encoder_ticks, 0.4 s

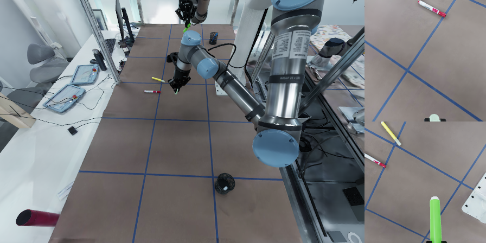R joints 44 -17 109 -138 131 122, 380 34 501, -12 23 -97, -88 -48 0, 14. L joints -56 -92 -134 -91 -120 4, 434 404 318, 23 -9 -97, -82 -55 -15, 15. Camera 380 1054 923, 2 -58 -82, -100 -3 0
2546,1857,3284,482,3539,3440,14,1406,1003,527,1012,682,2094,15

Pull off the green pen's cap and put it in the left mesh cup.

2546,1857,3284,482,3539,3440,0,1353,1200,599,952,658,2205,0
